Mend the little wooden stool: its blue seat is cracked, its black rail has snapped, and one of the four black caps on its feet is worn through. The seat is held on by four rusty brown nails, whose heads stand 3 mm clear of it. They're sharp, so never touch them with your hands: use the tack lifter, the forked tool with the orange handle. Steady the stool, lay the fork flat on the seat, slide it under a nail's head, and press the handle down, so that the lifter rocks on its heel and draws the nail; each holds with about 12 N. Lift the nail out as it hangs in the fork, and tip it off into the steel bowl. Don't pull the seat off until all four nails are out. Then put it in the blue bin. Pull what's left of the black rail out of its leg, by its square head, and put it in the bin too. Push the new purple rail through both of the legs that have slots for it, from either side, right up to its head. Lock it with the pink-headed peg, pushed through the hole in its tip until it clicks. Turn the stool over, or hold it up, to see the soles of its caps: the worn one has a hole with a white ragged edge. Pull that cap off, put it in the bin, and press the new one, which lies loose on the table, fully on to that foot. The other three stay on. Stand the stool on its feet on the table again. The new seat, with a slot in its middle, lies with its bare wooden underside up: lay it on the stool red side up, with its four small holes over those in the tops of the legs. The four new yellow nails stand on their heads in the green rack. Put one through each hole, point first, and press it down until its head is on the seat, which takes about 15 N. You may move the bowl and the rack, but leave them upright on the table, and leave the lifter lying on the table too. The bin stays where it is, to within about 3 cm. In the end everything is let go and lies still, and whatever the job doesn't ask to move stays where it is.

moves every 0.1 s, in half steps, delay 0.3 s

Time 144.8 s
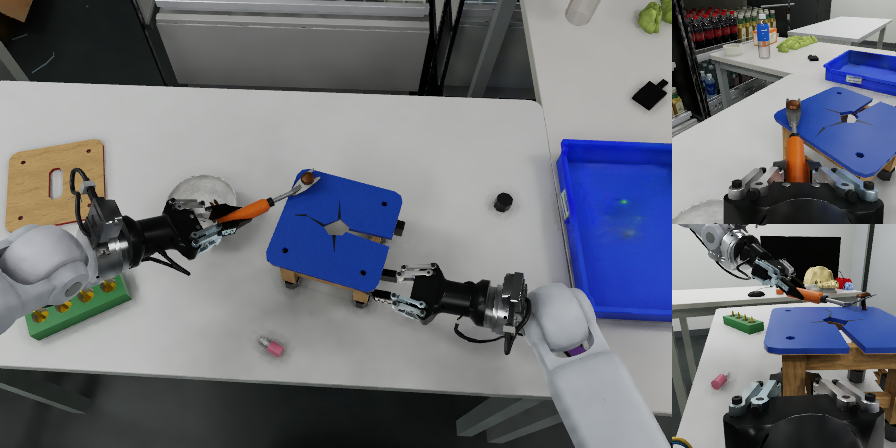C563 R502705329407523528529500596024e598688224 L460690351575548546552501415021e366602258

R498502496 L462478501500502502490
L438492501498502506490
L426504508497498506490
L430508506496498504490
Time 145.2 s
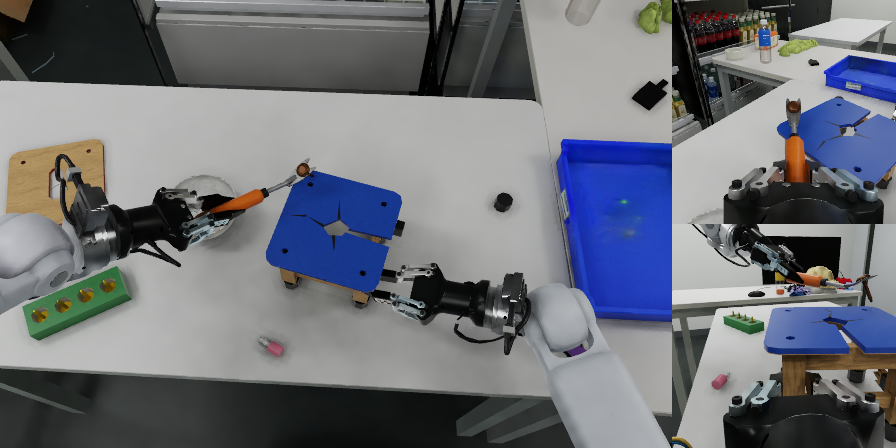C563 R502705329407523528528500596024e598688224 L458683350575548545551501414021e363602253

L426514506497500506490e484522473
L430518506498500506490e486524477
L433516510498498504490
L430520506497500506490
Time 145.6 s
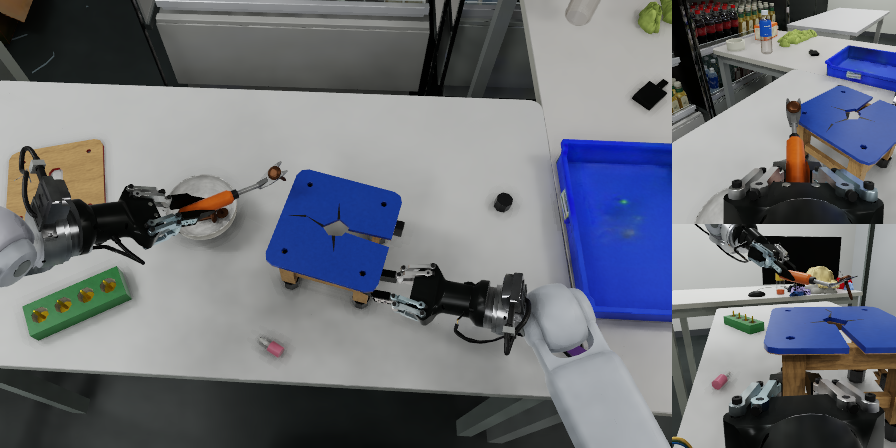C563 R502705329407523528528500596024e598688224 L445684350574552543550500414021e361602248

L430522506498500506490
L430522506498500506490
L430526502497500506490
L434524503497498506490e495518492
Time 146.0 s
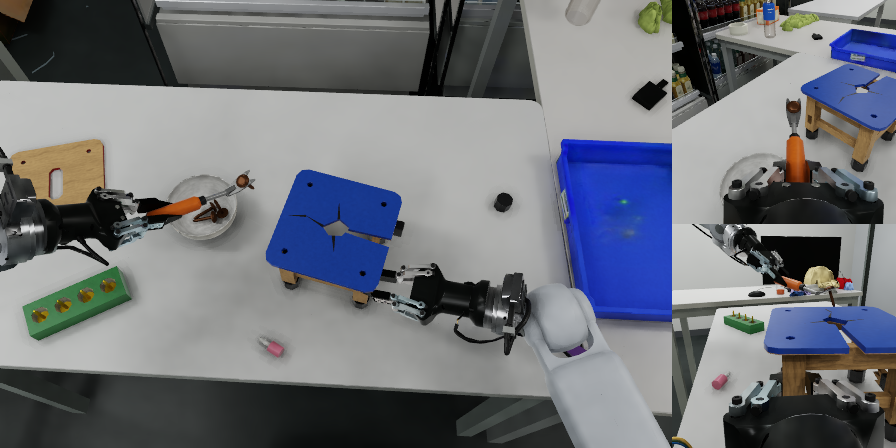C563 R502705329407523528528500596024e598688224 L432688350572556541550501413021e359605245

L456514504e495516492
L466508505500498502490
L468508503
L466510503498500504490
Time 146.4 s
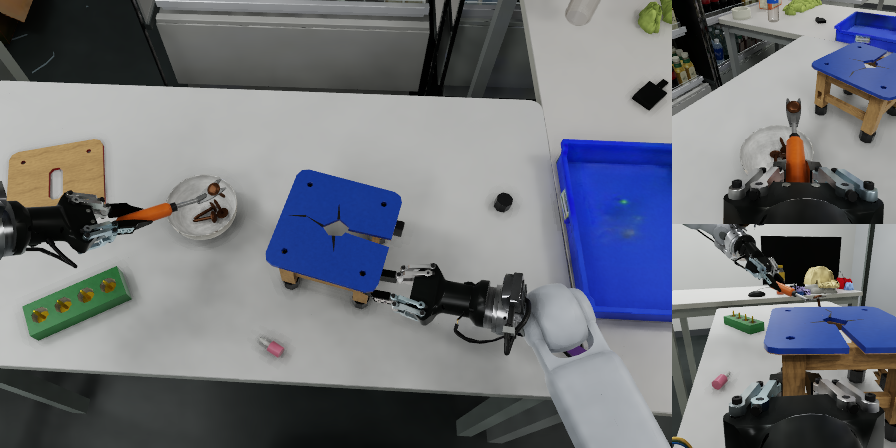C563 R502705329407523528528500596024e598688224 L420692351569560540549501413021e358607244

L470510500
L478508502
L482508499
L482508499498500502490
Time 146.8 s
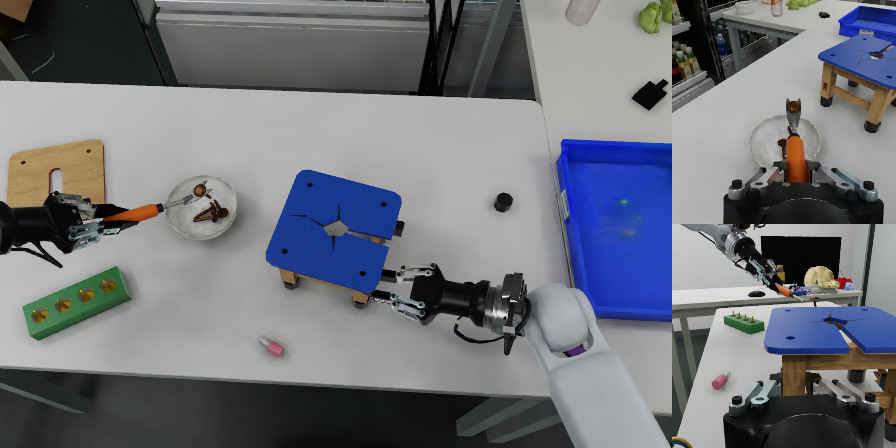C563 R502705329407523528528500596024e598688224 L414694351568561540549501413021e358608244

L482506501
L484506501
L486506499
L492504499
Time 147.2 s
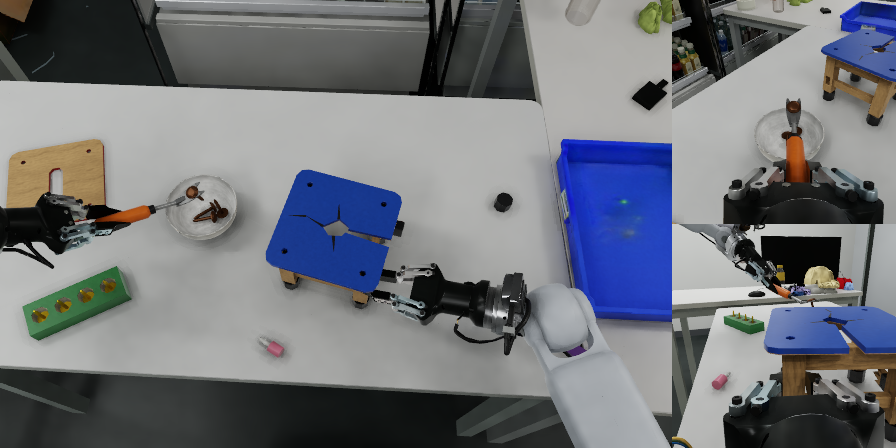C563 R502705329407523528528500596024e598688224 L411695351568562539549501413021e358608244

L496502500
hold
hold
R500502498498500500521 L498492506493506515490
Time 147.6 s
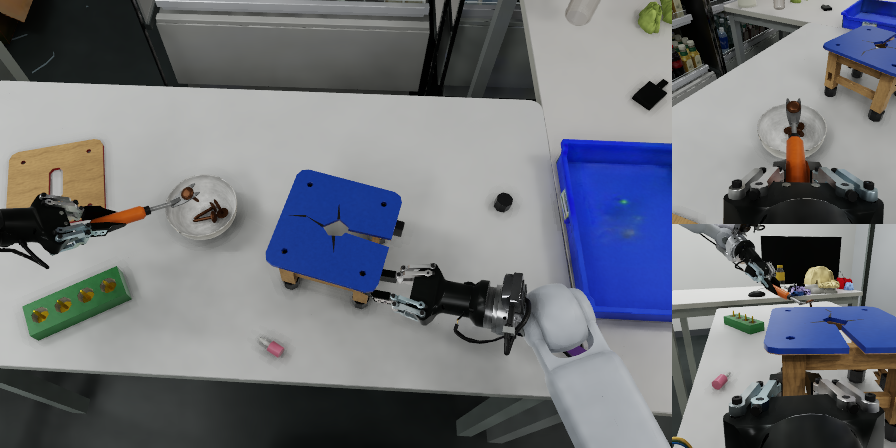C563 R502705329407523528528500596024e598688224 L409696351567563539549501413021e359607245

R500502498498500500521 L499484510488508529490
R500500498500500500519 L508468521491510533490
R503492508502502500506 L509476515488510531490
R520486502 L511480513487510533490
R536484497 L509480517487510533490
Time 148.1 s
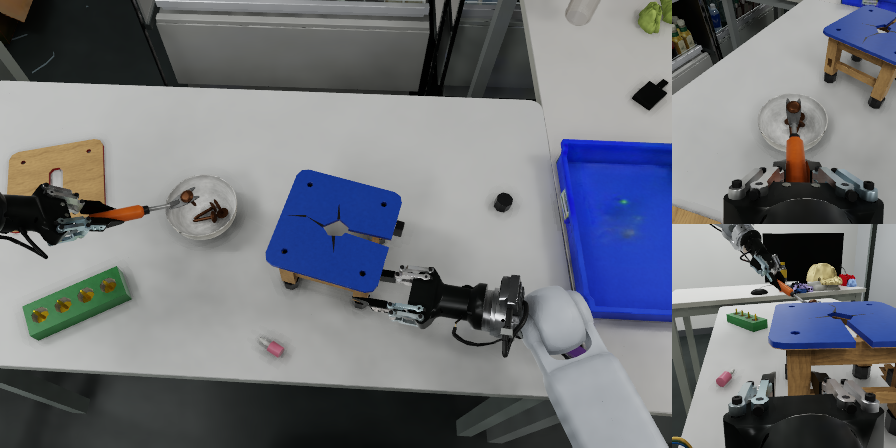C563 R501707328407524526528502596041e598688224 L409694352559573533546502411021e361603249

R557482491500502498500 L512480519488508531490
R567480486500500496500 L509484517488508529490e544468547
R553484492 L505490512492506521490e529482532
R552486498497502490500 L511488517492506521490
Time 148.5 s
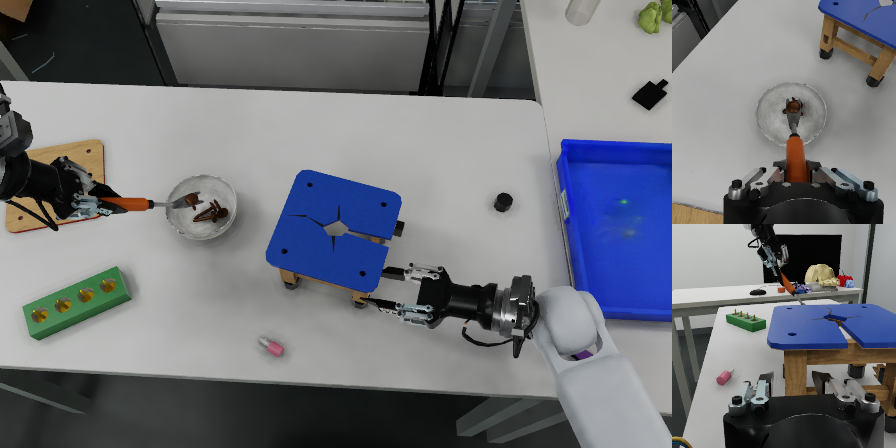C563 R506705327407524527528501596044e600686222 L411690355542588521539503408021e368593258

R560482495495500484500 L513490515488506529490
R550468504497500482506 L522488522489510533490
R527464510499500484506 L518492521487510533490
R497460514499500484516 L507498513492504521490
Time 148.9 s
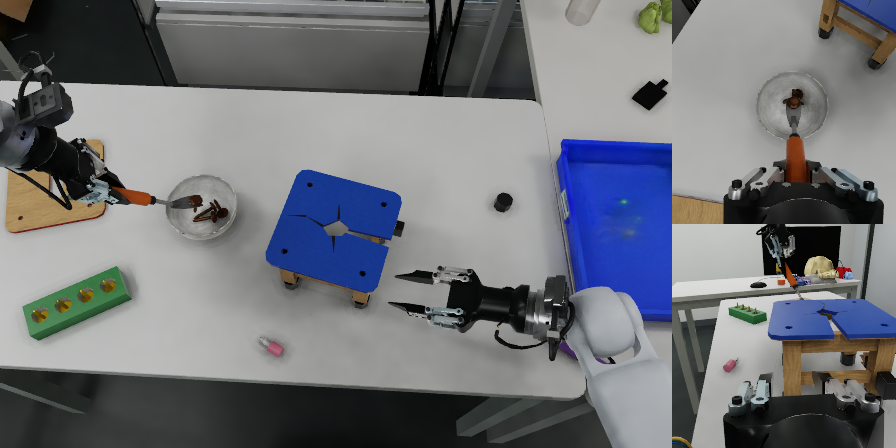C563 R517703325408530526528502596044e607682220 L413688358527596512534502406021e377587267

R477462518497500484513 L500498506498500506490
R463458519499498486519 L486494495502496494490
R461458519499498488513 L483484491505492488490
R461462517499498488518 L469474484510488477490
